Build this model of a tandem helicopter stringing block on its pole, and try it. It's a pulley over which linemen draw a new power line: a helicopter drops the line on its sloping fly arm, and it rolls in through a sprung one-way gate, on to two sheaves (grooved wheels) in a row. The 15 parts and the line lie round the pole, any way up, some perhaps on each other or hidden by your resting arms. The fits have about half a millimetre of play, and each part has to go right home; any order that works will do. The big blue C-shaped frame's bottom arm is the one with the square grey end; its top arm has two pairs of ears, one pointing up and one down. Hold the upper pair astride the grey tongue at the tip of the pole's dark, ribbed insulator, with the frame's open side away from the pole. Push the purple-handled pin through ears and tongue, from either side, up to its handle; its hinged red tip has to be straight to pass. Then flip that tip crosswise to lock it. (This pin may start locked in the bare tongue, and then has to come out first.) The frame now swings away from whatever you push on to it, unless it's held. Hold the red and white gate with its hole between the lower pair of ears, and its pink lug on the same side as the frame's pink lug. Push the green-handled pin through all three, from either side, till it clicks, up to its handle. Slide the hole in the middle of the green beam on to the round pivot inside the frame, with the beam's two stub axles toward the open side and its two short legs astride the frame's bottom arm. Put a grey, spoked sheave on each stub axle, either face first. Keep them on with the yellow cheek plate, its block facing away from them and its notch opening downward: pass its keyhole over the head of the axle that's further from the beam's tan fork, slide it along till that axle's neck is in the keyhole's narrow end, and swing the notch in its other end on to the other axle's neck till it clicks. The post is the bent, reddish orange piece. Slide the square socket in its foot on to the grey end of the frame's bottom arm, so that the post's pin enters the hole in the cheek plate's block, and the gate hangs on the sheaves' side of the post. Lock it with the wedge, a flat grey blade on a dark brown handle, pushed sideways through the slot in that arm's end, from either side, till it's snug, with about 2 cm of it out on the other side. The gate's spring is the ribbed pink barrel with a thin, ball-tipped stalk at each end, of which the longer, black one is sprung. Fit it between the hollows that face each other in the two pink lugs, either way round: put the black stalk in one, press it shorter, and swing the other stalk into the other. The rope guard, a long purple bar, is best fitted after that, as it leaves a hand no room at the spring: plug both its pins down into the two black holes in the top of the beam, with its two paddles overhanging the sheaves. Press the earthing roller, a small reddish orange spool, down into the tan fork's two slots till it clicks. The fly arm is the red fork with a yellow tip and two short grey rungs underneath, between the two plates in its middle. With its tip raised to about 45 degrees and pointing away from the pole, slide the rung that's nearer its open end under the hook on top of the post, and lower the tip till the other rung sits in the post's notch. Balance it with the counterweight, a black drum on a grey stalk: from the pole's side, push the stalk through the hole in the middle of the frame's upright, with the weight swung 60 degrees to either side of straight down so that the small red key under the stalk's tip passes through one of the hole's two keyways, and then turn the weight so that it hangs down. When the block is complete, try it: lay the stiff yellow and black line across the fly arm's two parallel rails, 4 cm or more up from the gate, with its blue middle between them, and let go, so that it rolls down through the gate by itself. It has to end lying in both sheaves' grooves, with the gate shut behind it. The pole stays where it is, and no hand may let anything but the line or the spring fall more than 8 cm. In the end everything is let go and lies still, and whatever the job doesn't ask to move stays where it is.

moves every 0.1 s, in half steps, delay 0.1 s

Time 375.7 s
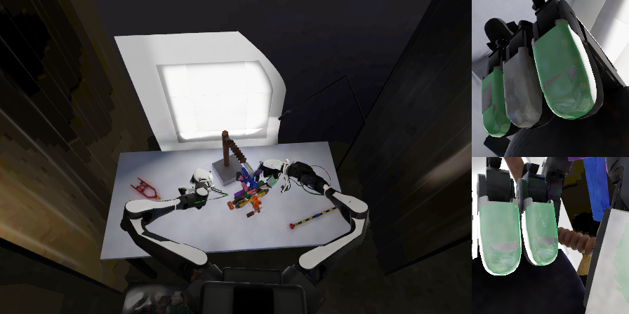C556 R530789410415520451549493413027 L456803408503600499497501600058

R516454517 L417506535488508503509
R519454518 L417506530489510500508
R518458516 L420506527491510499507
R512472512 L418504526494512500509
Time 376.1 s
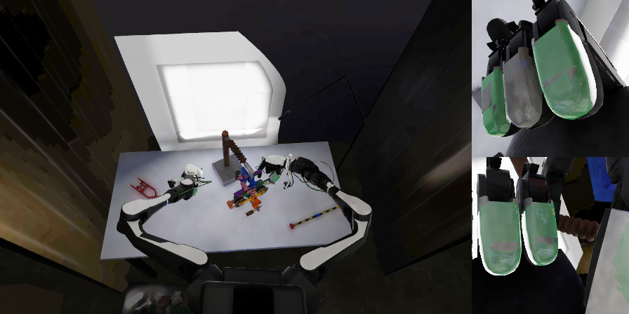C556 R532783412415520451549493413027 L442805413502599489505510599062

R506484508 L418504526496516502508
R502494504 L423502524496514502507
R502496504 L421500523501516502509
R503498501 L423500524504516498508
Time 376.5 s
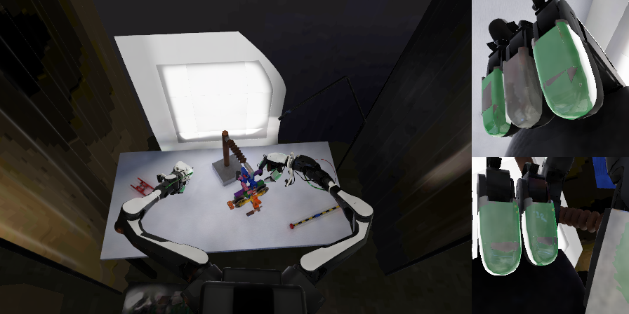C556 R533780413415520452548495413027 L429807417500599485518514597066

R503498501 L427498518505516502507
L425498518509516505508
L426500520510520504507
L441500514508516503506
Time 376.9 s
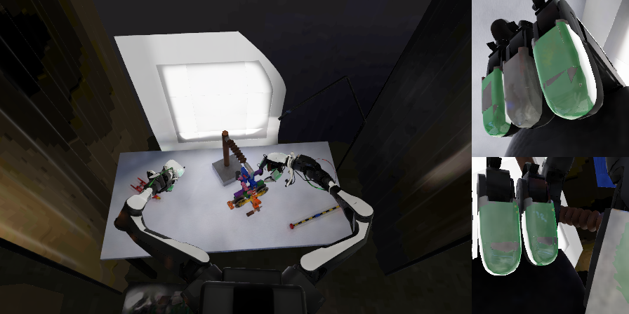C556 R534780413415521452548495413027 L416807421497599489530511595070

L438500513511516506505
L434502513515520509505
L446506505509516507500
L438504502511516511500
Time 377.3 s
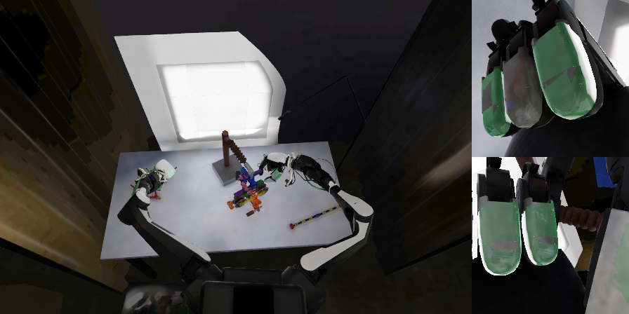C556 R534780413415521452548495413027 L404807423493600498541505591071

L432504498516520513500
L441506494512514512500
L442508485508512514500
L440506482510512513500
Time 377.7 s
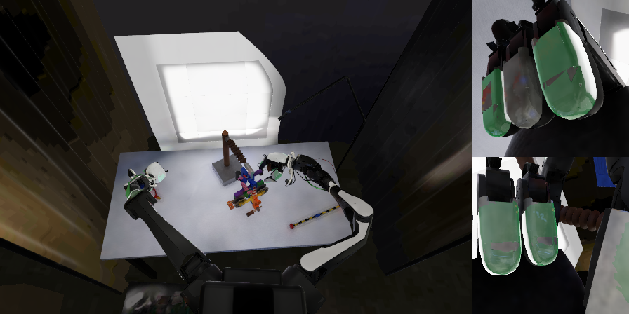C556 R534780413415520452548495412027 L392808423485599508550500587072

L439506478508512514500
L452504479507510510500
L462502481506506508500
L467500484503504507500
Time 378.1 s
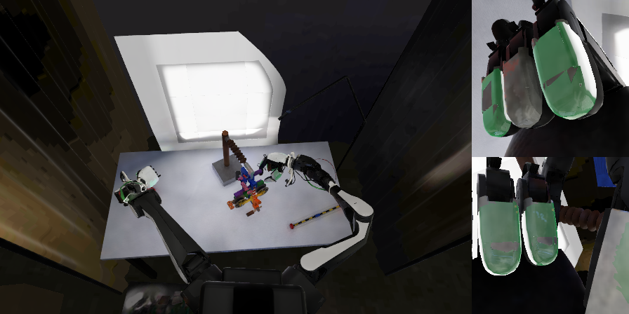C556 R534780413415520452548495412027 L382808420479596516555499583072

L474500485502504506500
L478498490502504506500
L484500492
L486500493502502504500
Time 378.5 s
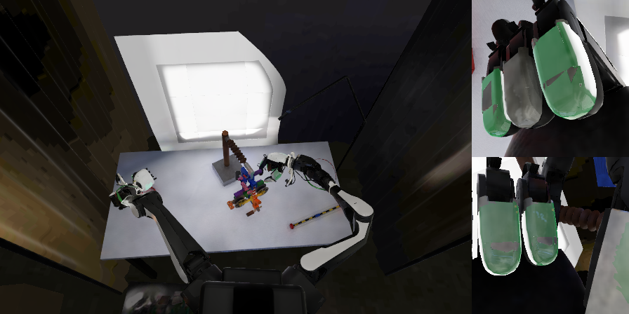C556 R534780413415520452548495412027 L377808417476595518557499582072

L484498494504502505500
L486498493
L486500493502502504500
L492500497
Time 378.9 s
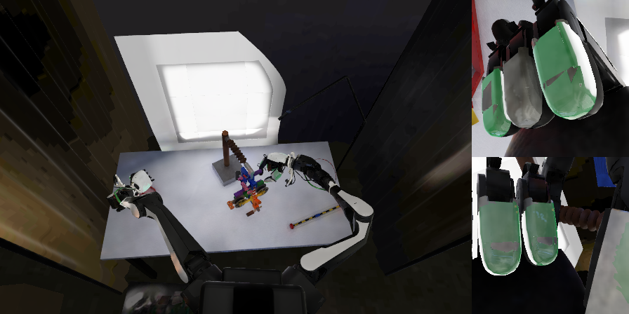C556 R534780413415520452548495412027 L374808416474594520558499582072

hold
hold
hold
L525514503
L551530502
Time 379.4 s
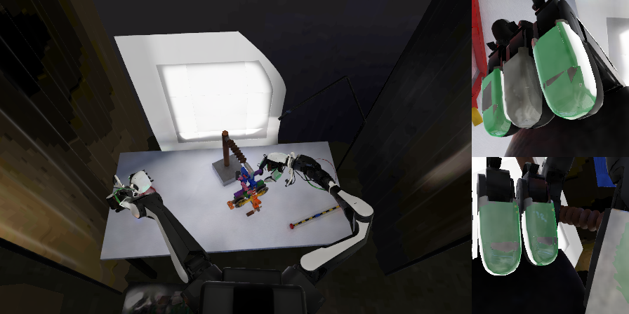C556 R534780413415520452548495412027 L374808416472594521558500581072

L559532501
L543544504498496494500
L527552508
L516538508
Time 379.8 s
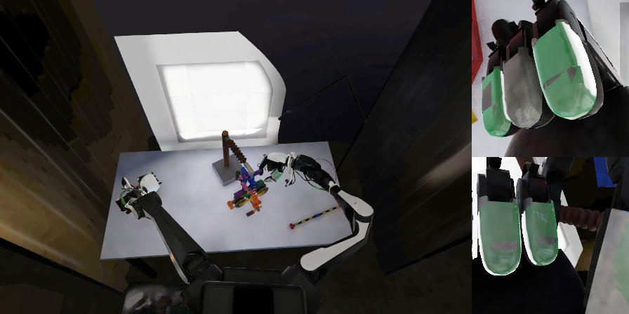C556 R534780413415520452548495412027 L382815416472594520559500581072

L505538502
L494534507
L493524505500498500491
L499512503500498500491
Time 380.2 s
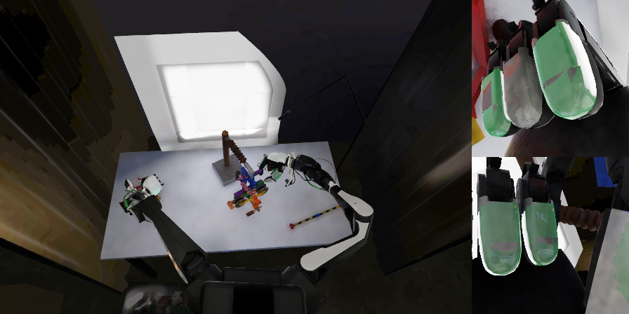C556 R534780413415520452548495412027 L383822417473594519558500581072

L501504502500500500488
L503504501500500500490
L503504501500500500481
L502504499499500498484
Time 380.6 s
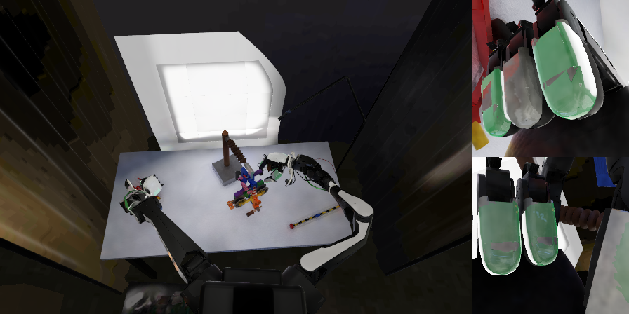C556 R534780413415520452548495412027 L383822417472594519558500582059

L502502499499500498490
L502502499500500500492
L501502497500500500492
L500500500500500500492
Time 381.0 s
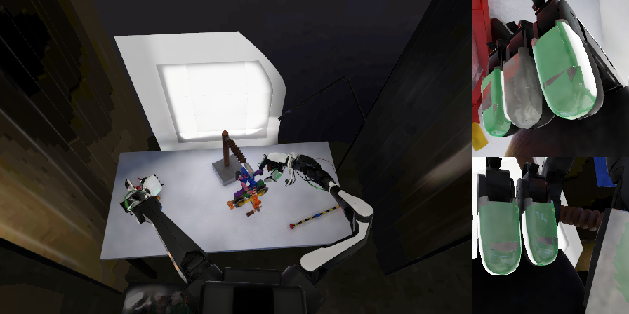C556 R534780413415520452548495412027 L383822418472594520558500582055

L498500501500500500484
hold
hold
hold
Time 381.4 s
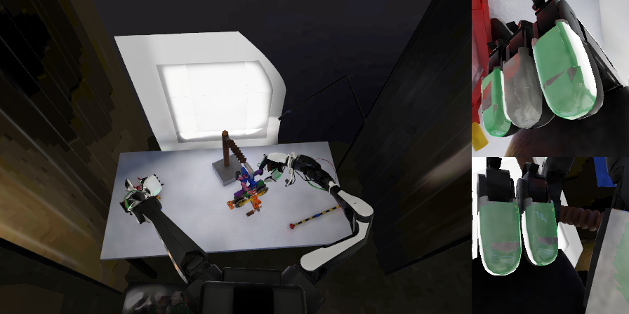C556 R534780413415520452548495412027 L383822418472594520558500582055

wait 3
L502486499
L502470499
L499454503
L496444506
L494456511
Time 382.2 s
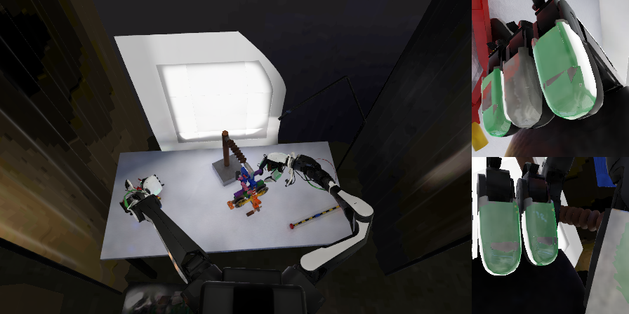C556 R534780413415520452548495412027 L384820416474595518557500582055

L494470511
L495482509
L496488506
L496488506
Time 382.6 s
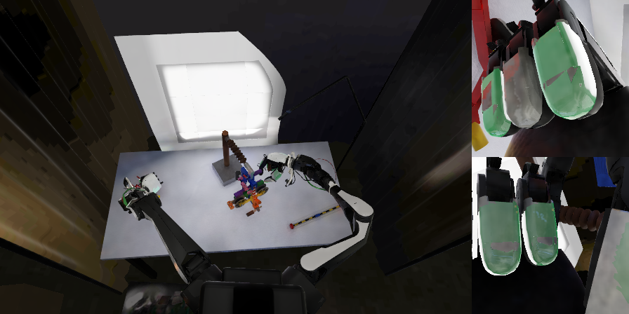C556 R534780413415520452548495412027 L383817417473595519557500582055

L497488508
L498488505
L498492505
L499496503
hold
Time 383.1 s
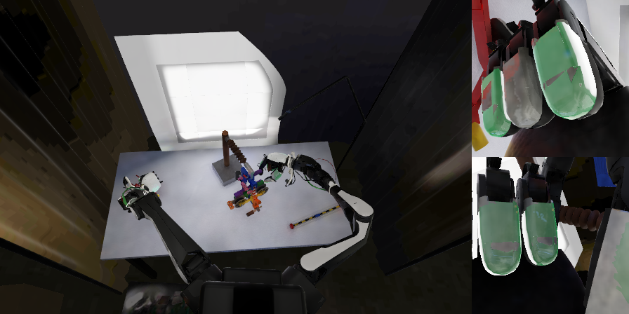C556 R534780413415520452548495412027 L383815417473594519558500582055

hold
R529506501487508505500 L510484498
R555512501475516513500 L519466494502502499490
R565520494473518509500 L544472490502508495490
R561524485476514504500 L564486488503514492490
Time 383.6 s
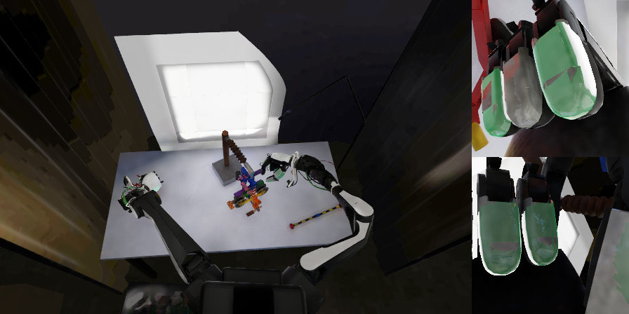C556 R538779413411509455544489411027 L385812416473594520559499581055

R548520475476510504500 L577500483502514488490
R533514482484506503500 L557504485500508489490
R526514474484506503500 L555500486501508491490
R523510462479506507500 L564496486503512492490
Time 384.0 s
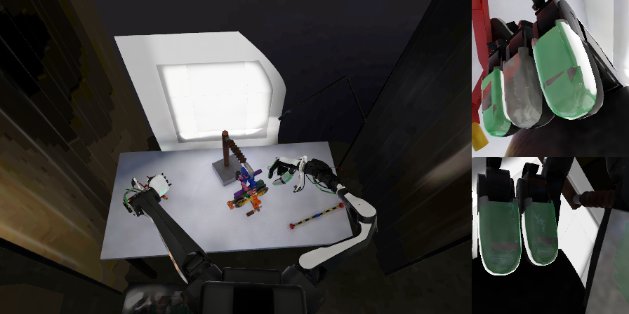C556 R545781410408500460539478410027 L397812413480595523565495576055

R526512452474504506500 L576490485504514490490
R520512465484502503500 L555496486502510490490
R515510463484502503505 L553494486502508490490
R509506455478504505505 L563490484505510491490
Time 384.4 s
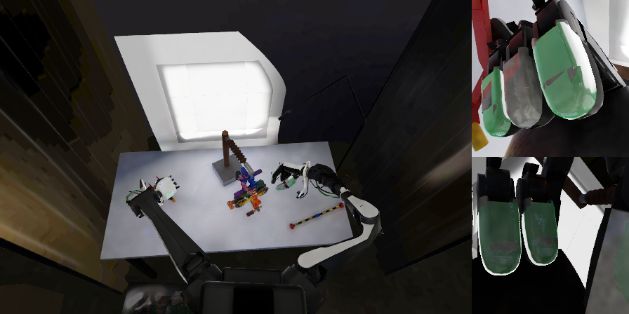C556 R548782404407490464537469413027 L409811411487595527571490570055

R509508444474502506500 L575484483506512489490
R510508461482502503500 L555492486502508490490
R505506461482502503500 L552488485503508492490
R500502454479502507500 L560482483505510491490
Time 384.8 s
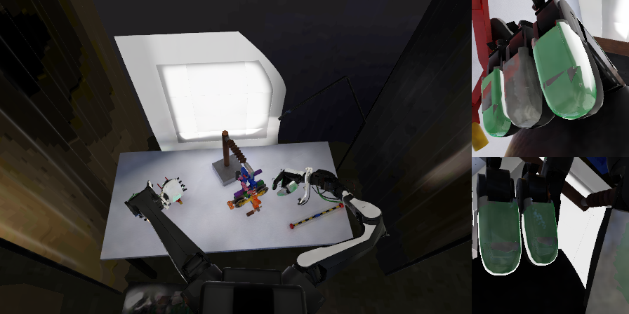C556 R548783396407481467538459417028 L420809408493595530575485565055

R496502445475502508500 L573476482508512488490
R500504459482502503500 L553486486505508491490
R498504460482502503500 L552484485502508490490
R495498457478502505500 L559478481504510490490
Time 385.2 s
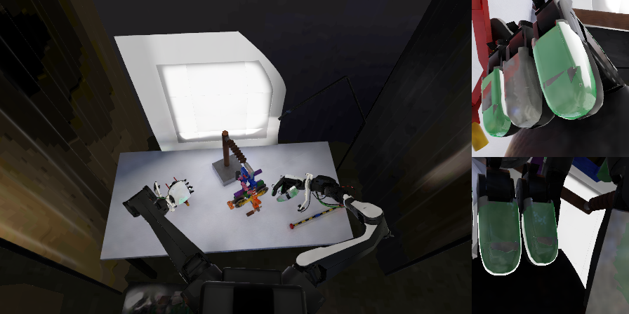C556 R547782388408472472539450422028 L430806405500594534578478559055

R491498447474502506500 L570470481508512488490
R494500461484500504500 L550480485505508491490
R492500464483500505505 L548478484505506491490
R487496460477502507505 L555472481507508491490
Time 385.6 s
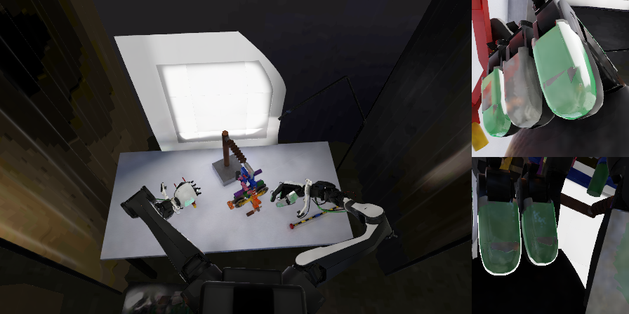C556 R545781381409464478540442429028 L441802402508592538580472553055

R482496453475502508500 L569464478510510487490
R489498463483500505500 L549476482507508491490
R489498468482502503500 L546474481504506490490
R485496465476504506500 L554468479507508491490
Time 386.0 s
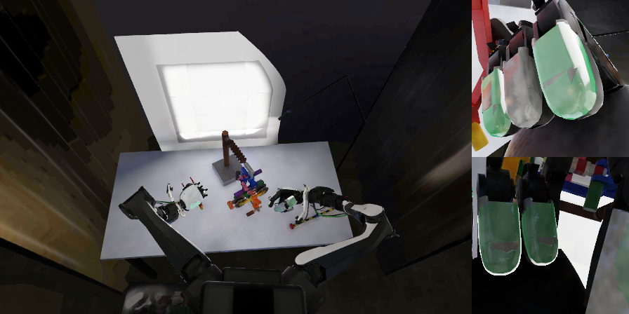C556 R543780375411457484543435437028 L451797399515590542581465547055

R480494458475504508500 L564458477510510487490
R487498469484502504500 L546472481506506489490
R488498471483502505500 L544470481507506491490
R483494470477504507500 L552462478509508490490
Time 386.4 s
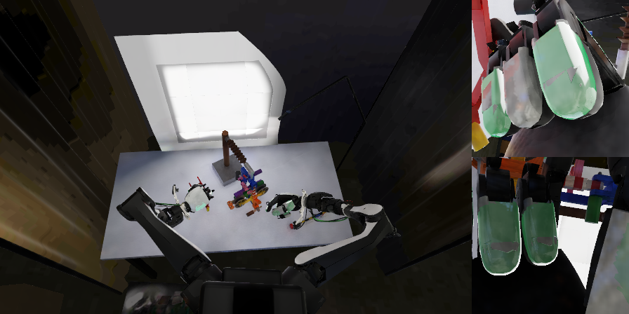C556 R540778369413451493544430444029 L460791395522586546581457541055

R478494464473502509500 L562454472510510487490
R484498472483500505500 L542470480504506490490
R484498477483502505500 L539468479506504489490
R479496476477504507500 L546458476509506490490
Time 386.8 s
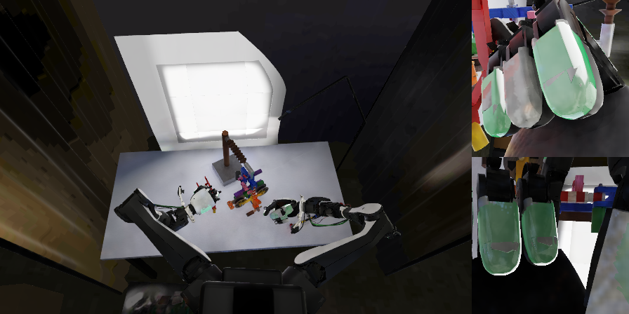C556 R537777365416446502547425453029 L469784391529582549580451535055

R474496470475504508500 L557448470510508487490
R481500475483502505500 L541464478507506491490
R477498475476504506500 L518484490502502495490
R469496472467506510500 L506496498
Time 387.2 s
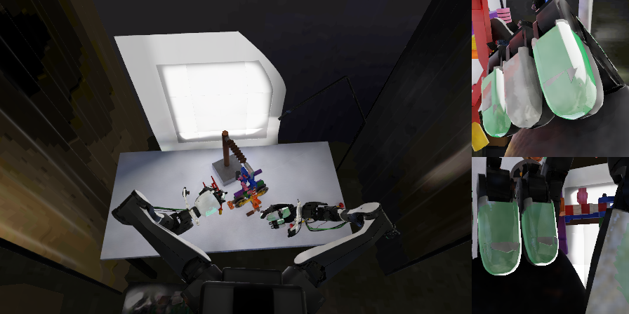C556 R533775361419443512549422462029 L476777387536578552578444529055

R460496467462506514500
R458498468461506514500
R456500473458506513500
R455502476460506513500
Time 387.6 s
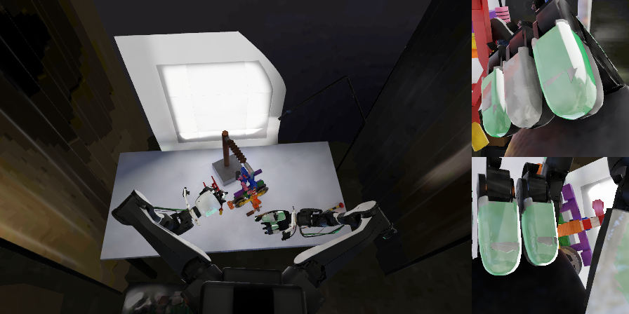C556 R527774358425442532555419479029 L477777387536577552578444529055

R455504480461506514500
R454506483461506514500
R449510487461506514500
R444510491459506517500
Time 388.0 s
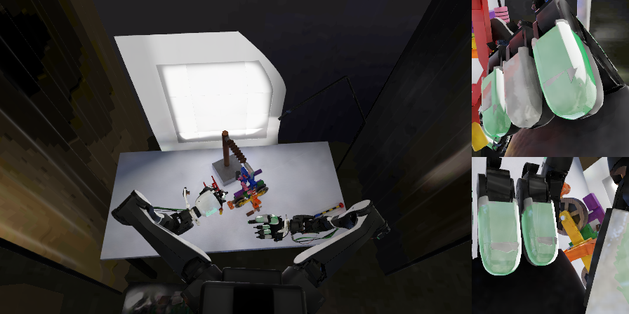C556 R519774356433446551561421496029 L477777387536577552578444529055

R439514495459504517500
R436518497461502516500
R428520498463502516500
R429518502465502515500
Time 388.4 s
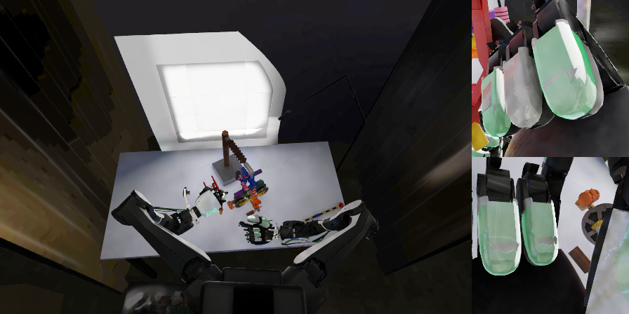C556 R510777357441457568568428514029 L477777387536577552578444529055

R440512497475500513500
R448508496482498510500
R455508497485498506500
R462508498489498505500
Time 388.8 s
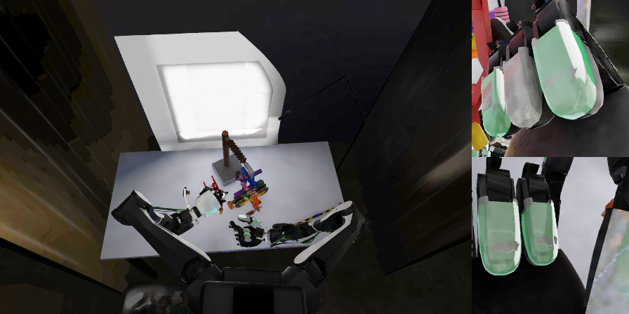C556 R500780359444465575573436524029 L477777387536577552578444529055

R469506498490498507500
R473506498492500506500
R475504497493500503500
R478504499493498503500
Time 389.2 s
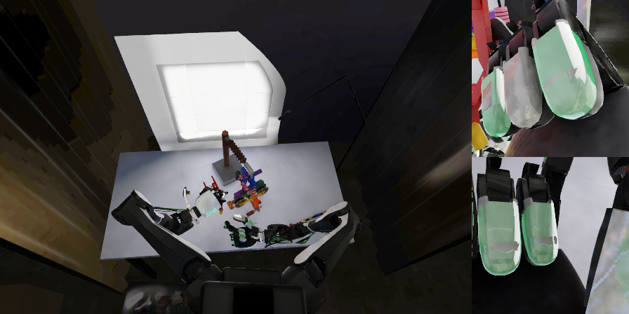C556 R495781359445468578575440528029 L477777387536577552578444529055

R480504500494498502500
R482504499494500502500
R486504497
R490502498
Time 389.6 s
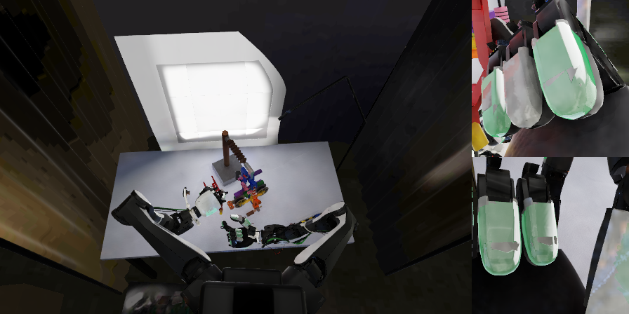C556 R493781360446471579576442530029 L477777387536577552578444529055

R495502498
hold
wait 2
R486496519
R477492533501498502500
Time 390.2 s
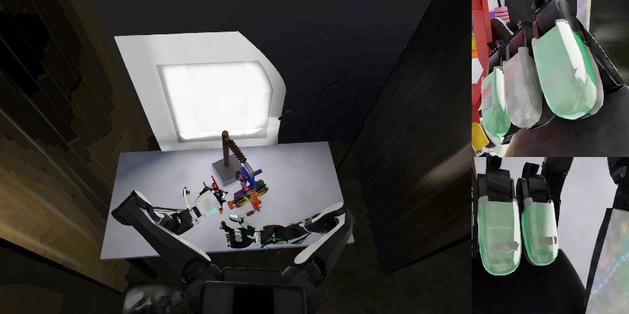C556 R491782360446472579576443531029 L477777387536577552578444529055

R474486537
R476484532505498502500
R480486524
R487490514
